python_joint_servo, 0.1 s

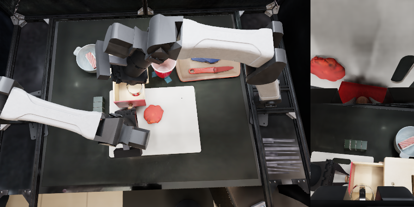R joints 6 125 130 -64 -7 -10, 49 37 179, -6 52 -85, 100 9 -2, 9. L joints -30 118 89 -58 -22 70, -12 63 58, 35 -15 -92, -3 98 -17, 22. Camera -165 -30 735, 24 0 -97, -6 -100 -1
right.servo_j([0.100, 2.186, 2.275, -1.122, -0.129, -0.177])
right.gripper.move(0.009)
left.servo_j([-0.517, 2.058, 1.553, -1.019, -0.392, 1.226])
left.gripper.move(0.022)

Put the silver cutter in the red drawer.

right.servo_j([0.118, 2.246, 2.289, -1.032, -0.046, -0.043])
right.gripper.move(0.000)
left.gripper.move(0.000)
